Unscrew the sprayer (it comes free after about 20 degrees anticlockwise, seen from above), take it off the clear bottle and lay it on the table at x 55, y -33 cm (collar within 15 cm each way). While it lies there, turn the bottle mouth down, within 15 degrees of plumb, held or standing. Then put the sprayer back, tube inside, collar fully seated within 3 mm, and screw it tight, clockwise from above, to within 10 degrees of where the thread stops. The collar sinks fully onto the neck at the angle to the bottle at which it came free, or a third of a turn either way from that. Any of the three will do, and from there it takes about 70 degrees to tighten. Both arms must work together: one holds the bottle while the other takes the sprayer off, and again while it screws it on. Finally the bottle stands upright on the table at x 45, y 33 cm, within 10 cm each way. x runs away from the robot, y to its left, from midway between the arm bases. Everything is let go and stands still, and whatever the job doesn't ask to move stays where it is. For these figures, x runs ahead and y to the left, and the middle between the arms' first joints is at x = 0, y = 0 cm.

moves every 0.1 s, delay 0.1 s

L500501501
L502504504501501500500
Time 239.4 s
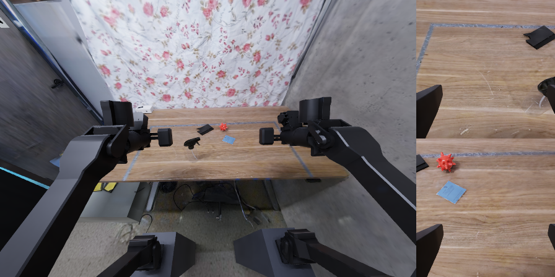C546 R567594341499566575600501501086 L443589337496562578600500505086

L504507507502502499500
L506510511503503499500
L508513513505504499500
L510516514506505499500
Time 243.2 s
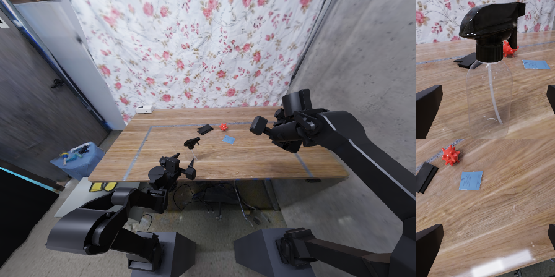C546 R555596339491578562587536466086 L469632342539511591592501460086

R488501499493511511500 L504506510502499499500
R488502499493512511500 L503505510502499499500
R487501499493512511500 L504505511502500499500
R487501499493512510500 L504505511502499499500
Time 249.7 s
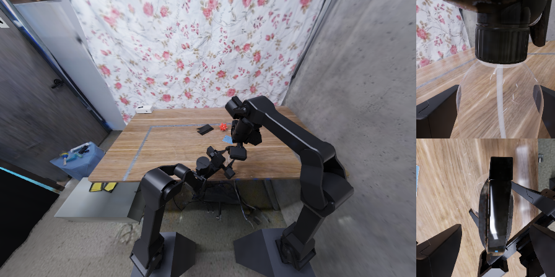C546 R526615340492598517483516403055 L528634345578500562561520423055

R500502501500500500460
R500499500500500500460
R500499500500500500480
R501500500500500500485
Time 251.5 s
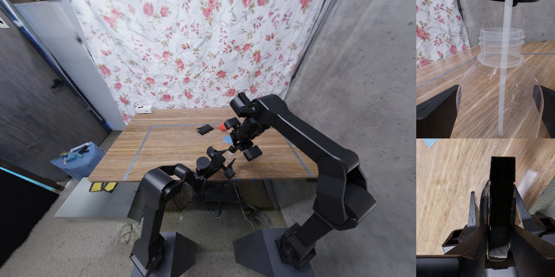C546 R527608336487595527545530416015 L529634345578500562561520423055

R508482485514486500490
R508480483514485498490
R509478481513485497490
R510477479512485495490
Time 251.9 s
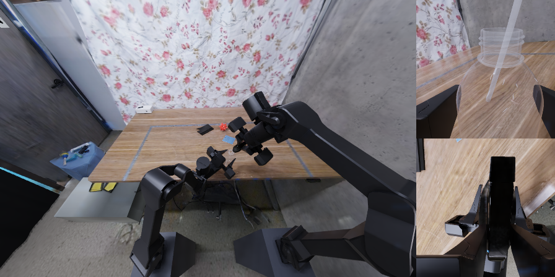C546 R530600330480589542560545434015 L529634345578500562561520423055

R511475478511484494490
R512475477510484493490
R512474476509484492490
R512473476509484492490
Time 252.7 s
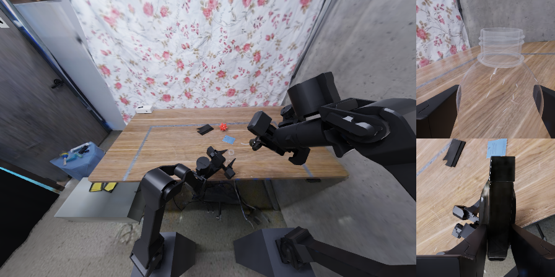C546 R542580319477577559581549467015 L529634345578500562561520423055

R500500499509469474490
R500500500509470475490
R500500500510470475490
R500500500510469475490
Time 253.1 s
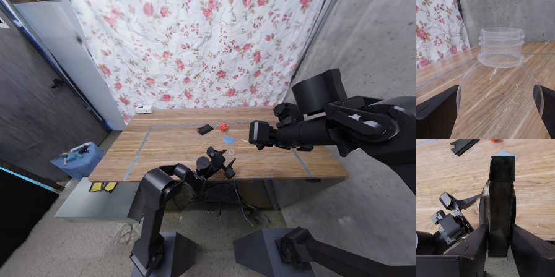C546 R542579319478577560597522508015 L529634345578500562561520423055

R500500500506481484490
R501500500502494495490
hold
hold
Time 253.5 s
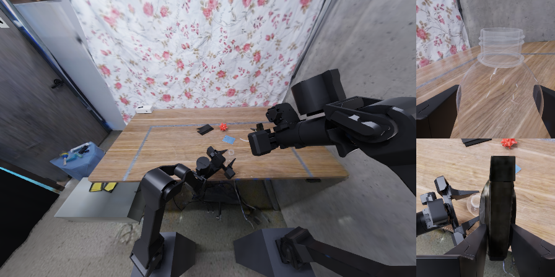C546 R543579319478576561595503531015 L529634345578500562561520423055

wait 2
R500501502
R500504508501499497490
R500509517503497494490
R502514526505495491490
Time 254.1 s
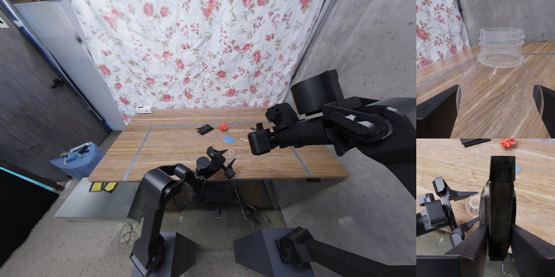C546 R543580321479576561595501532015 L529634345578500562561520423055

R504519533506494489490
R506524537506493486490
R508529541506492484490
R511533542507492482490
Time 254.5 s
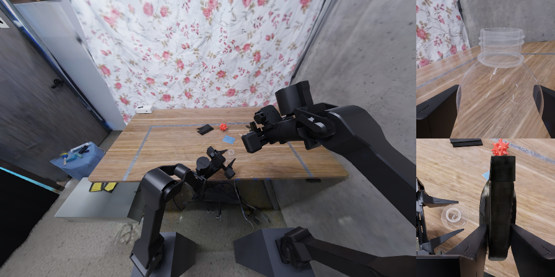C546 R544589334485574566590483540015 L529634345578500562561520423055

R515537542507491480490
R518541540506491479490
R521542536505491478490
R523544532505491477490
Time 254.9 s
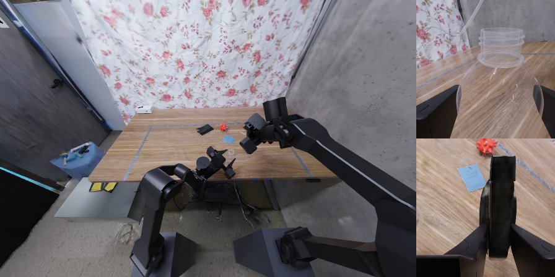C546 R550604351495571571576456549015 L529634345578500562561520423055

R525544528504492477490
R527543522503492477490
R528541517502493478490
R527539512501493479490
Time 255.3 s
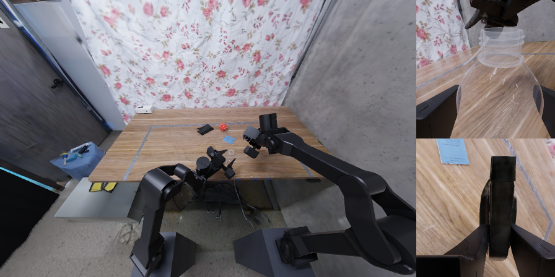C546 R561622361508566574552434554015 L529634345578500562561520423055

R525536507500494481490
R523532503499495483490
R520526501500496485490
R516520499500497488490
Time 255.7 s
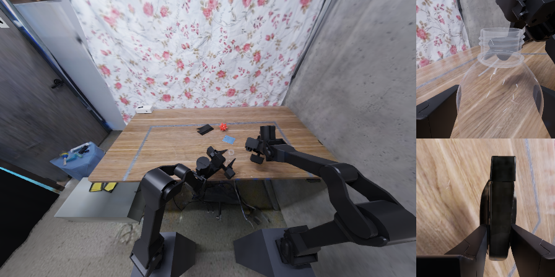C546 R570635363517563576529423557015 L529634345578500562561520423055

R512515498499498491490
R508508499499499495490
R503504500
hold
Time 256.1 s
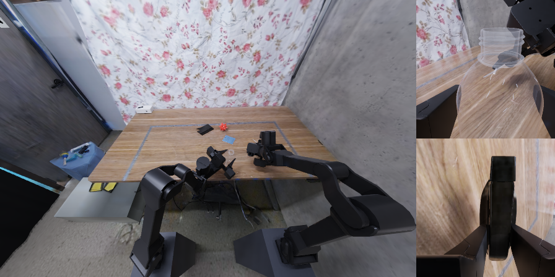C546 R575640363521562576519421559015 L529634345578500562561520423055

hold
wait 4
R500505500 L500499500
R500510500 L500498500
R500513500 L500496500
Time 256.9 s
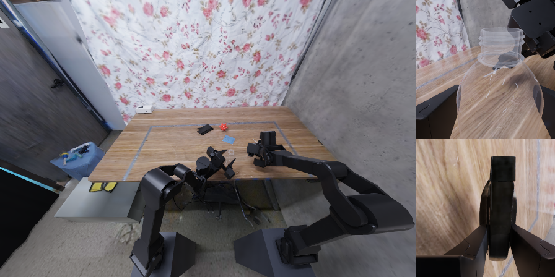C546 R575642363521561576518421559015 L529634345578500562561520423055

R500513500 L499497500
R500512500 L500496500
R500513500 L500496500
R500513500 L500496500
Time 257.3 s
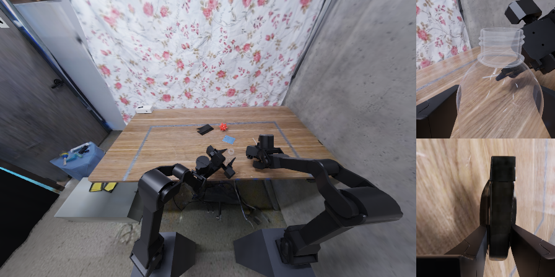C546 R575647363521561576518421559015 L528632345578500563561520424055

R500513500 L500497500
R500508500500500500532 L500496500
R500502500500500500532 L500496500
R500500499500500500528 L500496500
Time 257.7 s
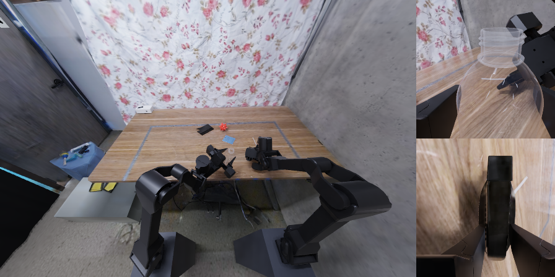C546 R575651363521561576518421559028 L528631345578500563561520423055

R500500500500500500506 L501497499
L500496500
L500495500
R500497497 L500497500
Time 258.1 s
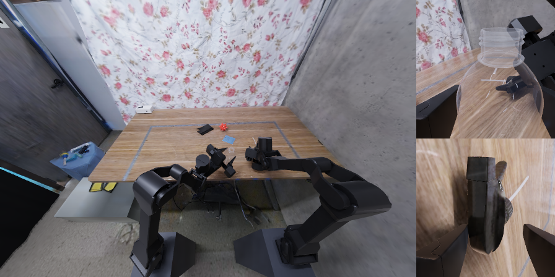C546 R575651363521562576518421559045 L528630345578500563561520423055

R499493495
R499492493 L501499500516500513490
R498491494 L500499500532499526490
R499492494 L501500500539499531490
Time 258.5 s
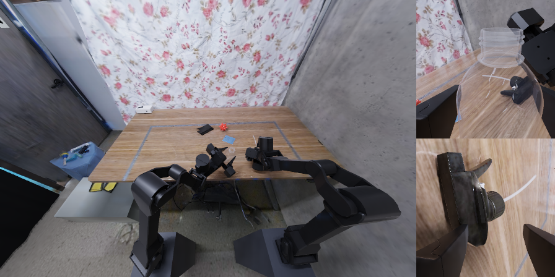C546 R574648361521561576518421559045 L528629345578500563558536427055

R499492495 L500500500536499528490
R500495496 L500500500525499519490
R500495498497496496500 L500500500523499518490
R500494500495493492500 L500501500524499520490
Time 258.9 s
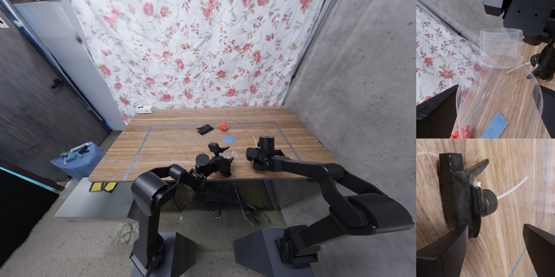C546 R574645359521562576518421559045 L528629346578500562537581454055

R501493500494492491500 L500502500526499521490
R501495500497496495500 L500500499516500512490
R501497501496494493500 L500501499521500517490
R501498502493491490500 L500500500532499526490
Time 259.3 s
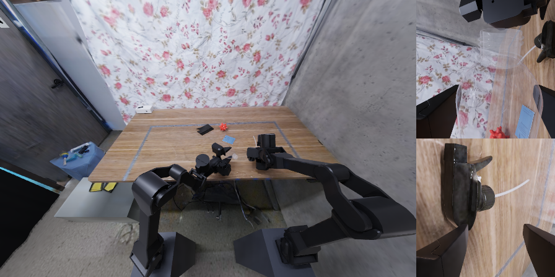C546 R574643359521564574505424565045 L528630346578500562516597481055

R501498503492488487500 L500501500540498532490
R501500502491488487500 L501500500540499532490
R501501502491487488500 L501500500540499532490
R501500502491487488500 L500500500540499532490
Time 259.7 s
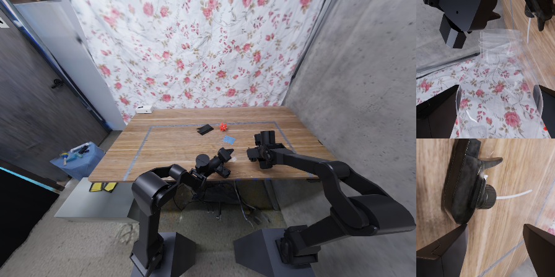C546 R574643360520569570482433572045 L527629346579500562474591532055

R501500502492487488500 L500500500540499531490
R501500502492487488500 L500500500540499531490
R501501502492486489500 L500501500541499532490
R501501502491486489500 L501500499540499532490
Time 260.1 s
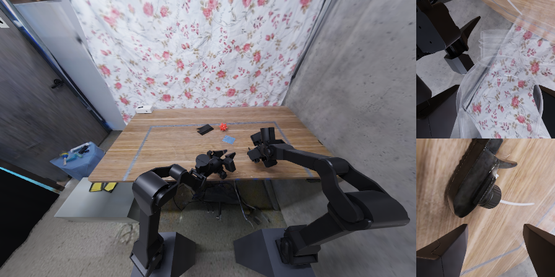C546 R575643361519574565458446573045 L527629346579500562444542571055

R500501502492486489500 L500500500524499519490
R501501502492486489500 L500501500508500507490
R501502502492486490500
R501502501491486490500
